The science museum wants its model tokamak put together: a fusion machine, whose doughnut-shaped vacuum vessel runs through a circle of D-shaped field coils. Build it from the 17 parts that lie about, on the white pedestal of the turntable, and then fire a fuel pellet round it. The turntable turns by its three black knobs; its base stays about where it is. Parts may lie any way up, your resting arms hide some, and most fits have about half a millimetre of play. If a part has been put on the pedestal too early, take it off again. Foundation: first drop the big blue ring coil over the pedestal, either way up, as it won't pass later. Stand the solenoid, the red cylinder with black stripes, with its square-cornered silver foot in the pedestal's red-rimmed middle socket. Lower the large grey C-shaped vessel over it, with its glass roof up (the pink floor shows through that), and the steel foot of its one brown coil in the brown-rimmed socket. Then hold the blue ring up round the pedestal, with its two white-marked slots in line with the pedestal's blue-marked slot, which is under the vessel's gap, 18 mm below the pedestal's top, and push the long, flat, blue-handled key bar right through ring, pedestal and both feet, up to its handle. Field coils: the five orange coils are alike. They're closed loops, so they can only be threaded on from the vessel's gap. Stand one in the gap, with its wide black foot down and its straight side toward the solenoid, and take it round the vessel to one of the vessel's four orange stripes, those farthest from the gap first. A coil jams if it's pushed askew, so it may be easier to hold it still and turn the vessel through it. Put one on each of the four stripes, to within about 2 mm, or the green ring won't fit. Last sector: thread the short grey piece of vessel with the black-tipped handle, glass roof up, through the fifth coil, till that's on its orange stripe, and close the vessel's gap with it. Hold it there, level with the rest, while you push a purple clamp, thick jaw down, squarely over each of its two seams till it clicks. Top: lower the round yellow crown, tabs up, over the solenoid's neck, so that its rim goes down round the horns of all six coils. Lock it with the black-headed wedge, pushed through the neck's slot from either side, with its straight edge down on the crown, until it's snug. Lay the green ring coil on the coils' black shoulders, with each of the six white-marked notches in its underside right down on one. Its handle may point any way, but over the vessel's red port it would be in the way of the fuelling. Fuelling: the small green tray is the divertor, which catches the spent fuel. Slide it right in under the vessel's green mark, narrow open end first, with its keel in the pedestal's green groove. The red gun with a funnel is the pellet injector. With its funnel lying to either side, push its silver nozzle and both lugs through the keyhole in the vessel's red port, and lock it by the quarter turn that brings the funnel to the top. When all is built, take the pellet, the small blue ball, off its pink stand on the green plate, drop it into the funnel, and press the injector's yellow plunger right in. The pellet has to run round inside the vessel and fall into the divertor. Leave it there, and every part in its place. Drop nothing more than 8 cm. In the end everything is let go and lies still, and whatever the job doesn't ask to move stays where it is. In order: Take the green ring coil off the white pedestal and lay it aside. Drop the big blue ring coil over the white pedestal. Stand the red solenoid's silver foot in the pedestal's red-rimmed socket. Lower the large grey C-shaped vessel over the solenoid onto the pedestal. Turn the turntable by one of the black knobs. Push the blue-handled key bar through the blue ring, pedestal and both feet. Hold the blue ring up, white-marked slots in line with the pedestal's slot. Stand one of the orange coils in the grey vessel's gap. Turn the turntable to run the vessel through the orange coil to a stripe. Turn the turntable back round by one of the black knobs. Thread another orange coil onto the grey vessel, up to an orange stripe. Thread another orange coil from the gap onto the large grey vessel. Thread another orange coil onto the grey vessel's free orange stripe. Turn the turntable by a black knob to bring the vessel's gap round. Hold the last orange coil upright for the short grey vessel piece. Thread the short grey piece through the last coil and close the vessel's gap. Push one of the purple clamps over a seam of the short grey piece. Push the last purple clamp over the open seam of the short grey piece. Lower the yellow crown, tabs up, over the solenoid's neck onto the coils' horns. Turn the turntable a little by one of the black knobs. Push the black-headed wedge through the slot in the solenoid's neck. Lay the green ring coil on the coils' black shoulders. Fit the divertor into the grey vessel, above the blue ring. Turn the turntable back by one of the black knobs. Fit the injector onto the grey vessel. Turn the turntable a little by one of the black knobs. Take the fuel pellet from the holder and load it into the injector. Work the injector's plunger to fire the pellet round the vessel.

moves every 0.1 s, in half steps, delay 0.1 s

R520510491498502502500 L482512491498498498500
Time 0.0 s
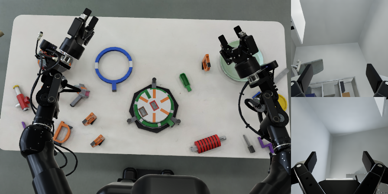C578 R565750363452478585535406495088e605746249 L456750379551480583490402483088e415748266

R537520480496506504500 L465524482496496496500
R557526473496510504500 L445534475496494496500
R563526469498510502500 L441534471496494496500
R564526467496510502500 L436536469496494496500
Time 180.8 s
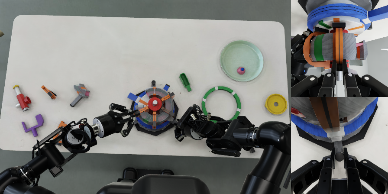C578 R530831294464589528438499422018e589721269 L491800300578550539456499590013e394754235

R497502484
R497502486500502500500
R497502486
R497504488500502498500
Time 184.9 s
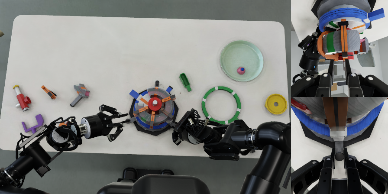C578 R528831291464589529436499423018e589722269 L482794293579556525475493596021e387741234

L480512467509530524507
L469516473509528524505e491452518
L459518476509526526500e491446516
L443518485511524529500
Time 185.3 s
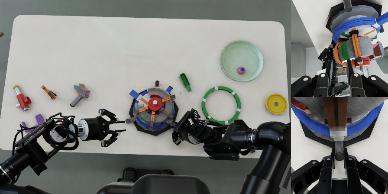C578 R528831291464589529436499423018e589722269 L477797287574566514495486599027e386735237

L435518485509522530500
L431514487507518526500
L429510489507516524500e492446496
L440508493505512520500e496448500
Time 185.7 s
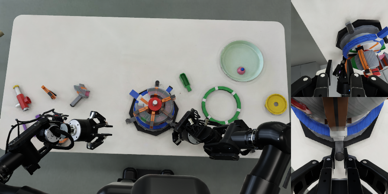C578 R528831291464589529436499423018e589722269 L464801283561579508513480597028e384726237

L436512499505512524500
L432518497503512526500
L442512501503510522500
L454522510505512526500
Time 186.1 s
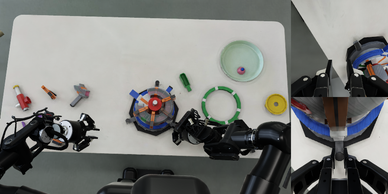C578 R528831291464589529436499423018e589722269 L451804281548588504525482595028e385717239

L459540518506516532500
L459540522506516532500
L459534528506516532500
L454524534508516534500e528480551
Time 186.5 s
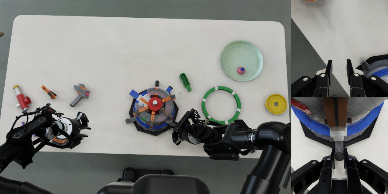C578 R528831291464589529436499423018e589722269 L441812284528596503538486591028e388714245

L452518538510516534500
L446508547514516533500
L446504545512516531500
L469500530507510520500
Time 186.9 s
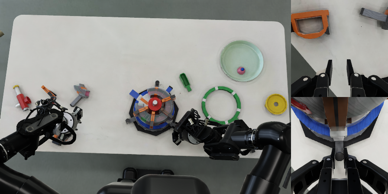C578 R528831291464589529436499423018e589722269 L428816293502600510553491585028e393710254

L469494532509508518500
L454492542511510525500e525476527
L466492536509508520500e527476525
L470486540511510517500
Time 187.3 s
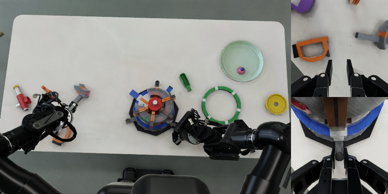C578 R528831291464589529436499423018e589722269 L421815300489598516559494581028e397707259

L458484548513512523500
L464486540509508520500
L468484540509508518500e533476524
L466482544511510519500e537472526
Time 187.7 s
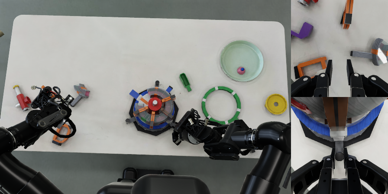C578 R528831291464589529436499423018e589722269 L414813307477594524565497576028e401704262

L470478548511510519500
L483486529507506512500
L485500521504504508500
L483508521504502508500e531496523
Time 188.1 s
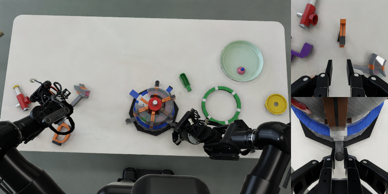C578 R528831291464589529436499423018e589722269 L409810315469590531569499572028e406701265

L485512519504502506500e535494526
L489506519504504506500
L491506514
L490506510500502504500
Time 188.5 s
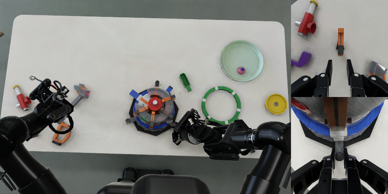C578 R528831291464589529436499423018e589722269 L407811318467588533570499572028e410701268

L492508508500502504500e527498517
L492508508502502504500e529498519
L495504512502504506500
L496502508
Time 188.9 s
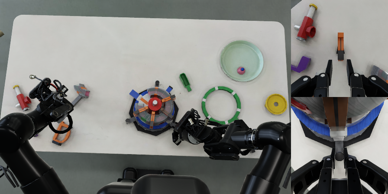C578 R528831291464589529436499423018e589722269 L405813320465587535571500570028e414701271

hold
hold
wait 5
L494514504
L489526511
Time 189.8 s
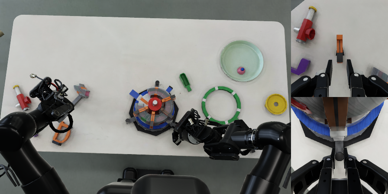C578 R528831291464589529436499423018e589722269 L404813321464586535571501570028e414702271

R510502510 L490532508
R517502519498498500500 L492528508
R526502541500494500500 L494524506
R535500562502490498500 L496518506
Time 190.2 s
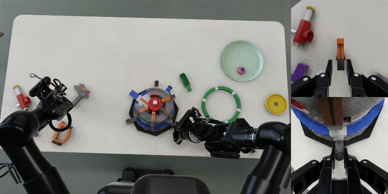C578 R530831293462589525439497421018e589722269 L401819323464586535571501570028e415707273

R530498573504490498500 L500510502
R522498575504490498500 L502504502
R512498576504488498500 L504500502500502498472e512494505
R504498574504488500500 L504500500500502498472e512494505
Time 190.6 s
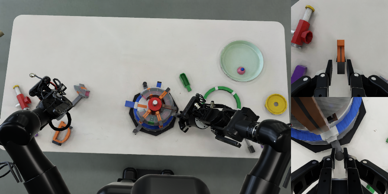C578 R534831306461589522446497416019e587722270 L401821323465587535571501570016e415709274

R494498572504486500500 L502498502500502500484
R487498571504486500500 L504500502500500498488
R490498547502494500500 L500500500500500500488
R486498539502494500500 L498500500500500500488
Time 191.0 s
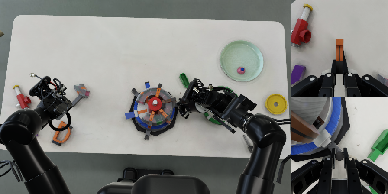C578 R533831317459589519454498411019e580725272 L402821323465587535572500570013e416708274

R482498539502492500500
R480498541504492500500
R485498529
R493498514
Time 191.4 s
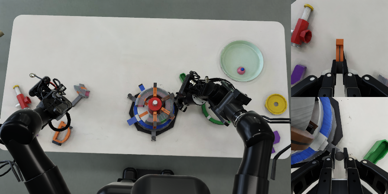C578 R530831323459589517458498409019e576728273 L401821323465587535572501570013e416708274

R498498506
R498498504 L500490500
R498496504 L500482500
R498496506 L500488498
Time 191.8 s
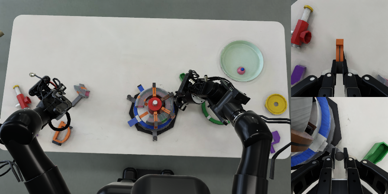C578 R530831324459589518458498409019e575729273 L402819324465587535572500570013e417707274

R498498504 L500490498
R498498504 L500488498
R500498504 L500486498
R500498504 L498486498e508484500
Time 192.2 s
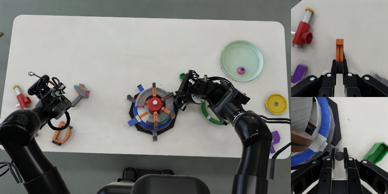C578 R530831324459589518458498409019e575729273 L402816324465587536572500570013e416705273

L498486498e510484500
L502488500
L504496500
hold
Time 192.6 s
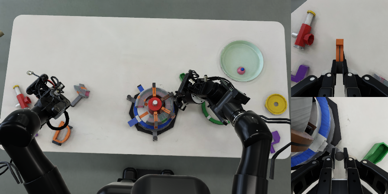C578 R530831324458589518458498409019e575729273 L402814324465587536572500570013e417702273

hold
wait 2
R500498502500500500509
R500498502500500500509
R500500498500500500506
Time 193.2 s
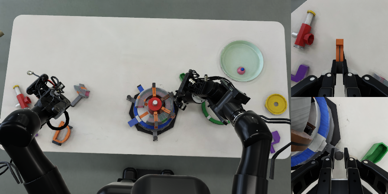C578 R530831325459589519458499409026e575729273 L402814324465587535572500570013e417702273

R498502494
R498502494
R498502496
R504488494
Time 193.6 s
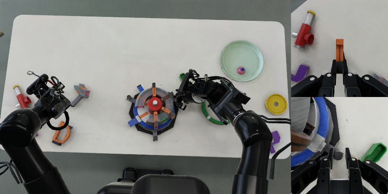C578 R530831325459589519458499409026e576728273 L402814324465587535572500570013e417702273

R512474491
R518466495
R518466495
R521470485 L508484506502506500490
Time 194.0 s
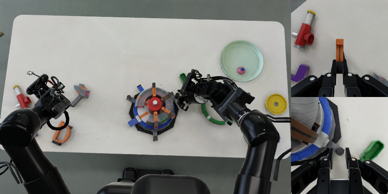C578 R532825323458589518458498409026e579722273 L402814323465587535572500570013e417701273

R527474475502498496500 L517470513502514500490
R528486453 L525462523506522498490
R525496439502498496500 L531464525506526498490
R523504435 L531470521504524498490
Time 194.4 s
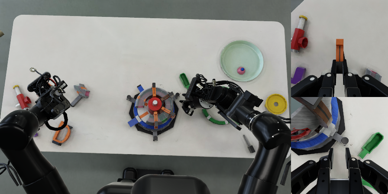C578 R537822314460590519459501409027e585715271 L407809326472586542581498559013e417698271

R517502435 L535474518506524498490
R513502429500498502500 L537476516506524498490
R509502431 L535478514504524498490
R507498432500502502500 L535476514504524500490
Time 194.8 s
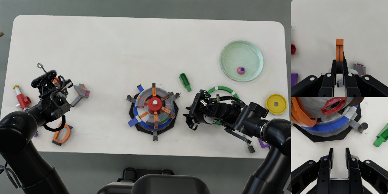C578 R539823301460590519460501408027e592712267 L415804330481586548590495543013e418694270

R501492430500504504500 L539476510504526500490
R501492432500504506500 L538480508504524498490
R495486434500504506500e537498474 L538480506504524498490
R491482430498506506500 L540480504504526498490
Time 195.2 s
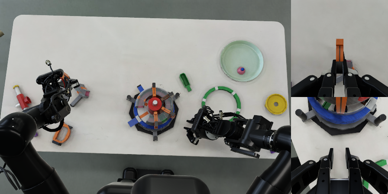C578 R539821288457588521458501409027e598710263 L422801331491584553596494526013e419691269

R487480435498506508500 L540480504504524498490
R464482464498508506500 L540482500504526500490
R443484487498508502500 L544480496504528500490
R438484495500504500500 L540482496502524500490
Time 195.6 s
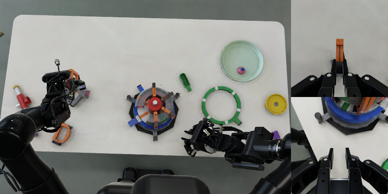C578 R533817280456587523452499412027e599711262 L431797331502583555599492507013e419688268

R435492491500502498500 L538484494502524500490
R429498489498502496500 L542484492502526500490
R429500485496500496500 L540484490502524500490
R437518483496500496500 L539484488502526500490
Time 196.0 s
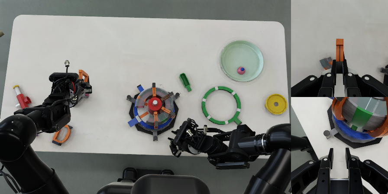C578 R521816279458588524450499414027e592713267 L439795329511583555599492492013e420686267

R441538485 L543484484502528500490
R451540482496498496500 L537486484502524500490
R462548494 L535488482502524500490
R468560508 L535488480502526500490
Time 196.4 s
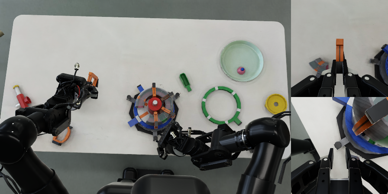C578 R511822278460589522450499414027e581720272 L447792326521582553596492473013e421684265

R474562509 L535486480502524500490
R486536501 L539486474502528502490
R494512496 L546486468502536502490
R498502496 L548486462502538504490
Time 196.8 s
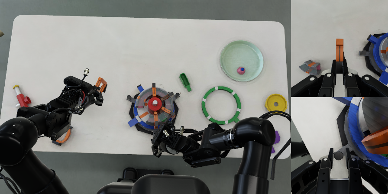C578 R507831279460589522450499413027e576728273 L456790319533582546587493451013e423681264

L544486460502538504490
L542488456500538504490e502488490
L538490454500538504490e502490490
L538494452500536504490
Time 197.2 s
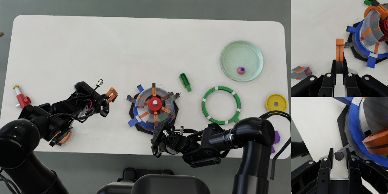C578 R507831279460589522450499413027e576728273 L464788310542584536570496429013e425679263

L534496452502536506490
L534500452502538508490
L534504454500538508490
L549518470500532506490
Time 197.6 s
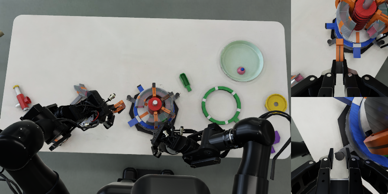C578 R507831279460589522450499413027e575728273 L471789300545586525549500413013e429678263

L557528483500524506490
L548528490500518504490
L538524500500508502490
L532522508
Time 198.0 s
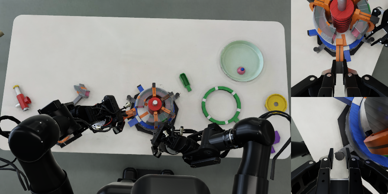C578 R507831279460589522450499413027e575728273 L481794298546587520538501407013e436680267

L528518509
L522516507
L518512507e503514512
L514510505e500512508
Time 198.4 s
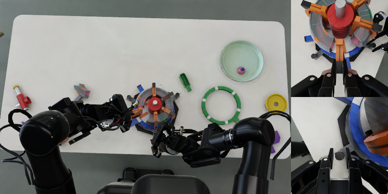C578 R507831279460589522450499413027e575728273 L486797299545587519538501407013e440683270

L512506505
L510506506
L512508505
L512508505
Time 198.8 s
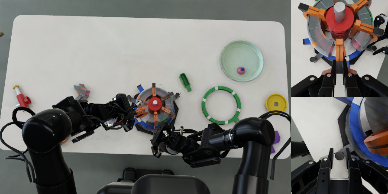C578 R507831279460589522450499413027e575728273 L488798300546587519538501407013e440685271

L506504504
hold
hold
hold
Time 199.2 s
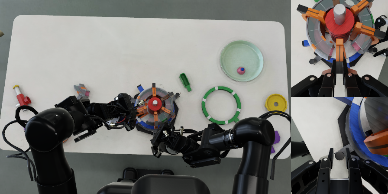C578 R507831279460589522450499413027e575728273 L489799301546587520538501407013e441686272

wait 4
R500500500500500500491 L504504502
R500500500500500500491 L508506502
R500500500500500500494 L510506500
L508506502500498498490
L504504502
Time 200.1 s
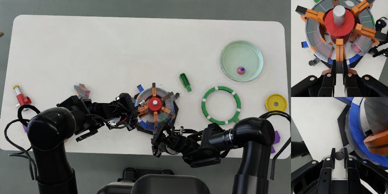C578 R507831279460589522450499413019e576728273 L491800301546587520538501408013e442687273

hold
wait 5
R506500500 L502500500
R512500501
R514500501500502500500 L500502500
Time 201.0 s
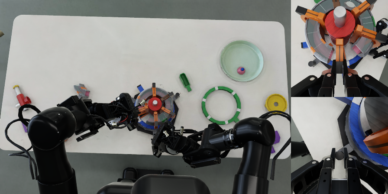C578 R507831279460589521450498413019e576728273 L491800301546586520538501408013e442687273

R516500505
R518500507
R520500509
R520500509
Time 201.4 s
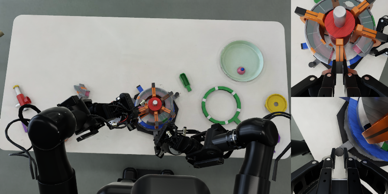C578 R510831278460589521450498413019e578727273 L491801301546586520538501408013e442688273

R521500511
R516500509
R517500511
R517498511502504498500
